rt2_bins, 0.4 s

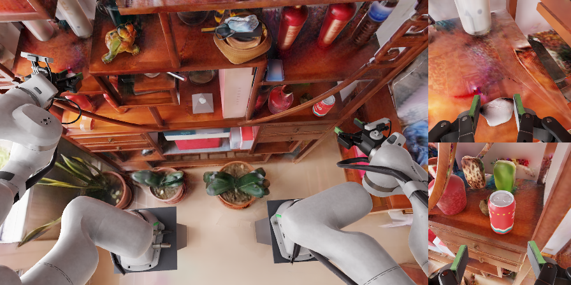R 338 -530 139, 83 30 -47, 34 -94 0, 83. L 493 453 357, 78 -23 -58, -28 -96 0, 50. Camera -38 1 1122, 32 -1 -95, -6 -100 -1

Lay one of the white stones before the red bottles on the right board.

0 128 128 128 128 128 128 23 128 128 137 128 128 128 227
